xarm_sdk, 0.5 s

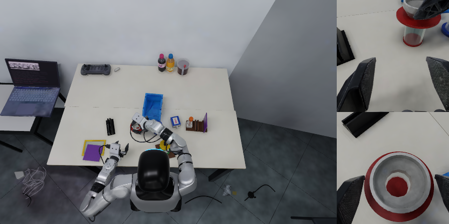R 367 130 93, 34 62 -71, 88 -48 0, 82. L 248 206 88, 91 -22 -36, -23 -97 0, 57. Camera -102 -35 1129, 48 -2 -88, 0 -100 2
right.set_servo_cartesian([366.5, 130.0, 93.0, -179.6, -45.0, 60.9])
right.set_gripper_position(837)
left.set_servo_cartesian([247.6, 205.7, 88.4, 179.7, -69.0, -13.1])
left.set_gripper_position(585)

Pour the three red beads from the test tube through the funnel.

right.set_servo_cartesian([350.0, 83.5, 135.8, -178.7, -47.5, 57.6])
right.set_gripper_position(814)
left.set_servo_cartesian([247.7, 205.6, 88.6, 179.6, -69.1, -13.1])
left.set_gripper_position(592)
